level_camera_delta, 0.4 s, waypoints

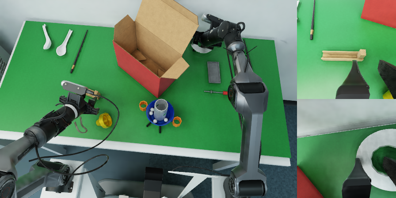R 224 821 604, -30 87 40, 93 36 -8, 47. L -222 780 322, 24 71 67, 94 1 -35, 42. Camera 861, 0 93 38, 100 0 0

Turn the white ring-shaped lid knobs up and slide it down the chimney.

R494501501500499500453 L500500500500500500501
